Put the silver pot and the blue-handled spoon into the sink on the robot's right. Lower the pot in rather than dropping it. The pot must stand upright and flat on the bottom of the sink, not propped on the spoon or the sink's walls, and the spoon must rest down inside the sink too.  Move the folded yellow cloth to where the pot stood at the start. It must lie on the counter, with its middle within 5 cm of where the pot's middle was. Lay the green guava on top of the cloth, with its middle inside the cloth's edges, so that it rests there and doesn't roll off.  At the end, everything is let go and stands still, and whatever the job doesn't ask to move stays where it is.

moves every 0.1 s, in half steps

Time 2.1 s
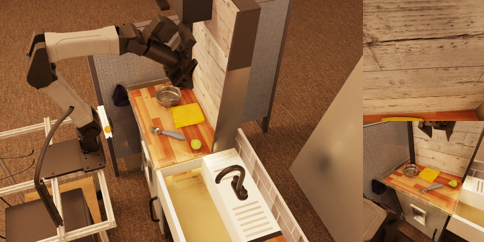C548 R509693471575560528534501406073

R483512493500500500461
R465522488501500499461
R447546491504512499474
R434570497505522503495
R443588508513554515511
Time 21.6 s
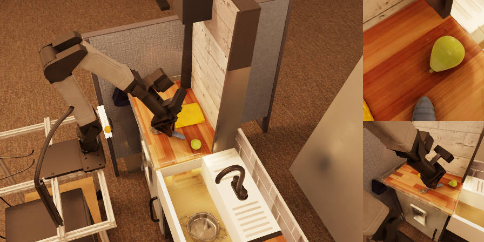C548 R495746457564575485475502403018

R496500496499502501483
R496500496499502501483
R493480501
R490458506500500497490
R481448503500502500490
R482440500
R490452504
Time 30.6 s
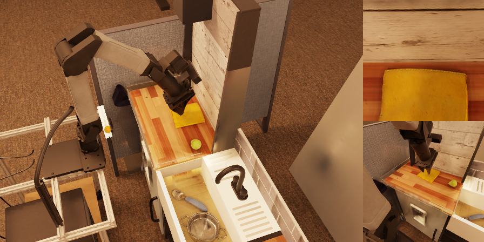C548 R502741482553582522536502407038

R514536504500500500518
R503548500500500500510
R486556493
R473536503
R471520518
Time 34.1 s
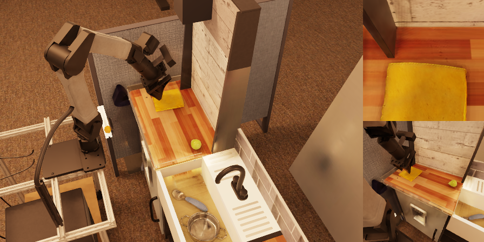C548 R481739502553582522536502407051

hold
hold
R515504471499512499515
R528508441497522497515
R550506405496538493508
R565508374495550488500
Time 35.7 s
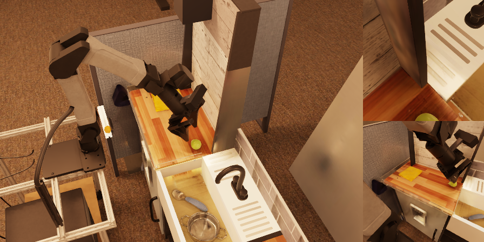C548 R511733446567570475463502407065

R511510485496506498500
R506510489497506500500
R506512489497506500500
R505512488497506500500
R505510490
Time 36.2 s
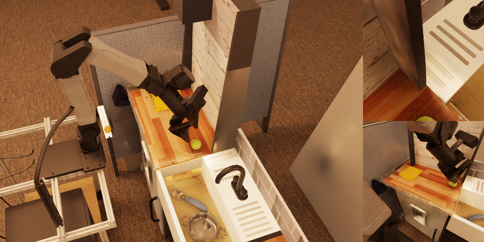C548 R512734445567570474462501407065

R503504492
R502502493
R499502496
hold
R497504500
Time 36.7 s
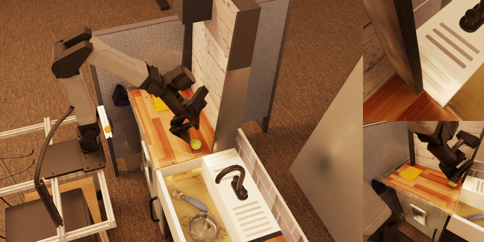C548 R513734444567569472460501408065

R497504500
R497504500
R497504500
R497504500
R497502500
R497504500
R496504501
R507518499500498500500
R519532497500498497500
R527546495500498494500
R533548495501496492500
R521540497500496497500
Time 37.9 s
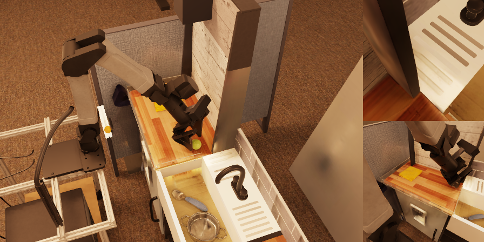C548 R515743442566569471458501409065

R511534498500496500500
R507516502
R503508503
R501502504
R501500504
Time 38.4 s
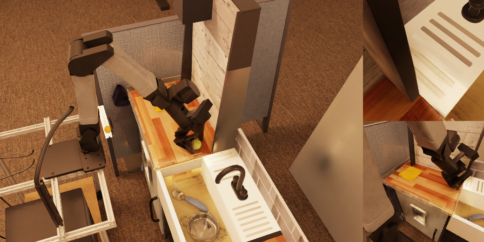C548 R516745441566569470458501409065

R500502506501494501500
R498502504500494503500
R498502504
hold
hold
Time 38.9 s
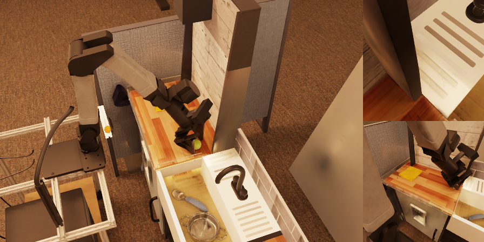C548 R516746442567569472460501408065

hold
hold
hold
R500502500500500500460
R500502500500500500460
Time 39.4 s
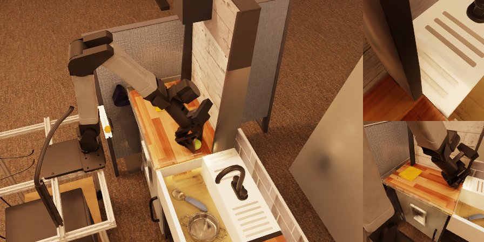C548 R516746442567569472460501408042

R500502500500500500460
R500500500500500500469
R500500500500500500470
R500500500500500500470
R500500500500500500470
R497480508
R493458517500498497490
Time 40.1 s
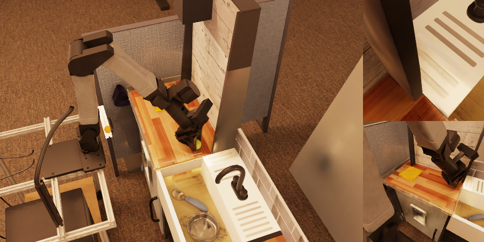C548 R516746442566569472461501408031

R482448513
R477438507500502497490
R486448502
R492468499
R497482500
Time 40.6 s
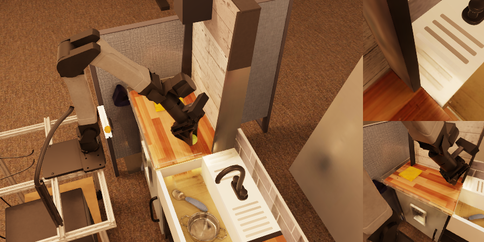C548 R513740443566570473462501408031

R501482501
R504480502
R507478502
R507478502
R510478502
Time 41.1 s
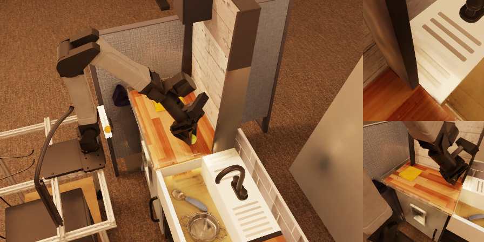C548 R512740443565570472461500408031

R506484500
R503494500
hold
hold
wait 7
R485508519498494504490
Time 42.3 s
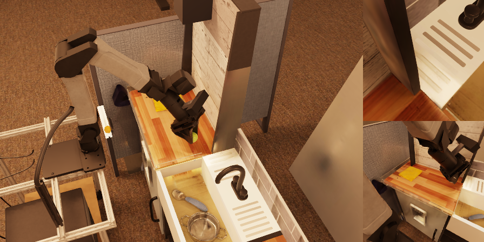C548 R513737443567569472460501408031

R469514538498490507490
R452512569498484507490
R438510587498480507490
R438498608500476503490
R443488620500474500490
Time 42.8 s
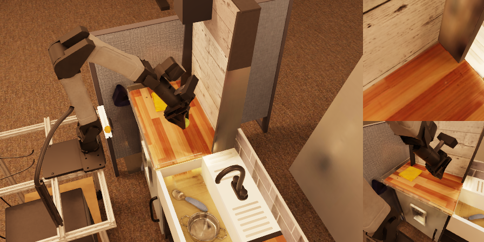C548 R506737463570570484477500403031

R443494623500472500490
R443498623497472503490
R453494622500470500490
R463494624500466500490
R469502604501474499490
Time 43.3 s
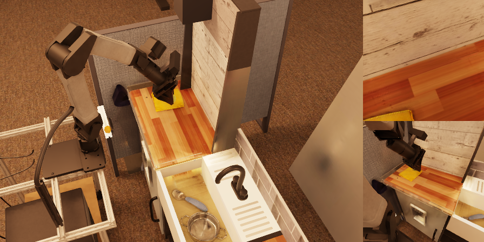C548 R494736492572570503504500400031

R477508589503480497490
R490522565506492495490
R504530550509500492490
R507538526506504495490
R504544507499502499490
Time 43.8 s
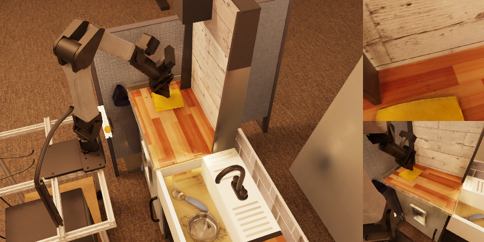C548 R491740504572569510512502401031

R502534496
R499526493
R500518494
R502514496
R502514496
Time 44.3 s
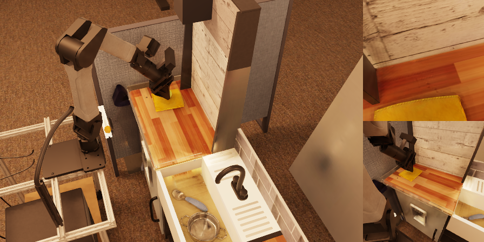C548 R491742504572569509512501401031

R500516494
R500514494
R499510496
hold
hold
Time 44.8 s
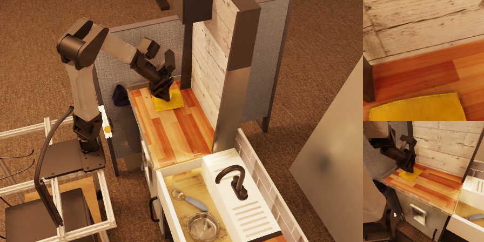C548 R491744503572569508512500401031

hold
hold
hold
R500500500500500500530
R499500499500500500530
R499500499500500500529
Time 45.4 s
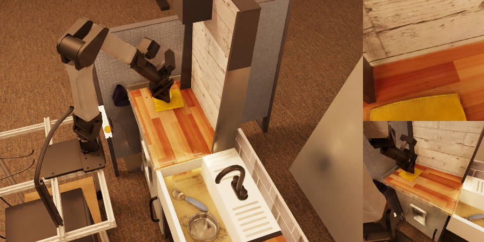C548 R491744503572569509511500401051

R499500499501500501509
hold
hold
hold
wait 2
R491470502
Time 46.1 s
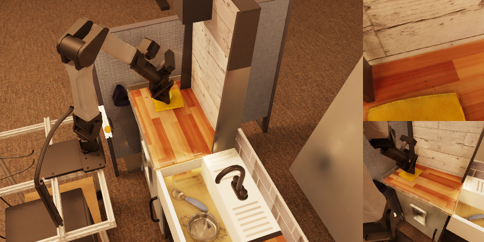C548 R491744503572569508511500401060

R483442502503500500500
R457428479496504504500
R439420464490506506500
R443410478496504501500
R455406492503502497500
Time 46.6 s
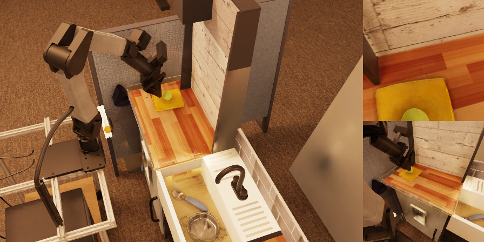C548 R483732501571570509512500401060

R476430497
R490454498
R498478494
R498488494
R501486499
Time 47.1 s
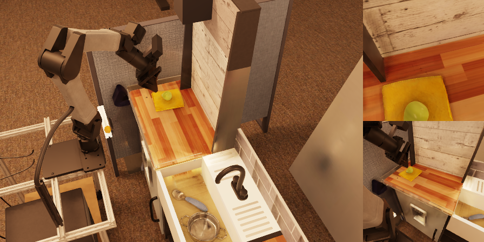C548 R480727500571570509512501401060

R501484501
R503486503
R504488504
R501492501
R501496501
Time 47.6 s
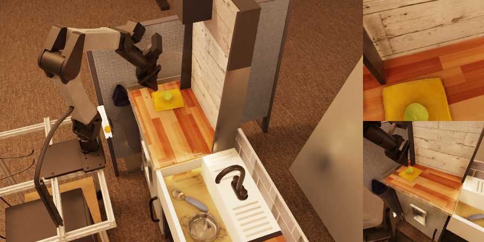C548 R481725500572569508511501401060

hold
hold
hold
hold
hold
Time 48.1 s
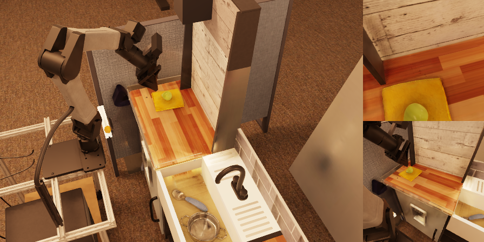C548 R481725500572569508511501401060

hold
hold
hold
hold
hold
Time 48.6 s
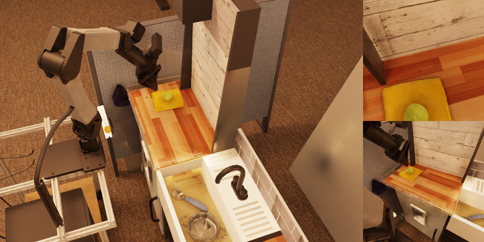C548 R481725500572569508511501401060

hold
hold
hold
hold
hold
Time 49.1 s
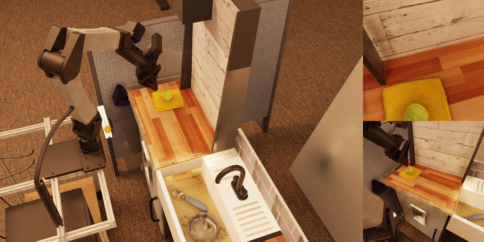C548 R481725500572569508511501401060

done
